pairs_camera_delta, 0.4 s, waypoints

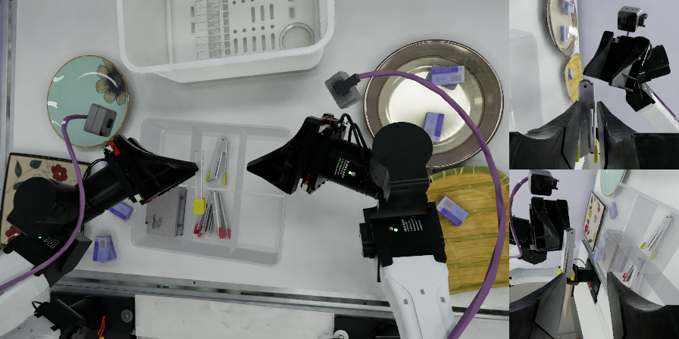R 16 -15 523, -85 -37 38, 46 -19 87, 42. L -97 -5 543, 85 -52 1, 2 2 -100, 16. Camera 707, -20 -2 -98

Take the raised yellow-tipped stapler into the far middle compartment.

R: position x=+75 y=-16 z=+20 rotation rx=+10.1 ry=+27.0 rz=-16.3 grip=+3 | L: position x=+6 y=-13 z=+46 rotation rx=+0.6 ry=-30.9 rz=+1.6 grip=-16
